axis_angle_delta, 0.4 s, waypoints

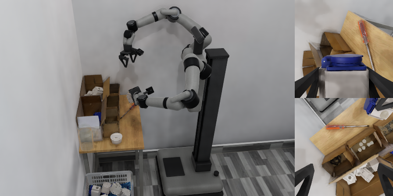R 408 -118 369, -5 10 -99, 60 80 5, 89. L 385 29 204, 9 -85 -52, -34 47 -82, 64. Camera 489 1576 1247, -10 -82 -56, -99 12 0

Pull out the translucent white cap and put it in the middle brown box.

right position: 2.5 9.2 -7.9; rotation: 0.62 0.31 0.72 29.3
left position: 0.0 0.0 0.0; gripper: 2.4
